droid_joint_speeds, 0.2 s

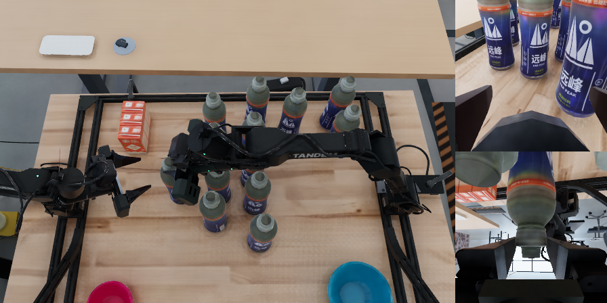R joints -1 122 118 -31 8 5, 30 143 259, 15 81 -56, -98 18 0, 39. L joints -8 6 5 -20 -30 -10, 57 242 135, 38 -87 -31, -92 -40 -1, 80. Camera -293 4 1018, 42 1 -91, -1 -100 -1

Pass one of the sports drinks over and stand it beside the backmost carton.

[-0.29, -0.01, -0.05, 0.05, 0.17, 0.04, 1.00, 0.00, 0.00, 0.00, 0.00, 0.00, 0.00, 0.00]
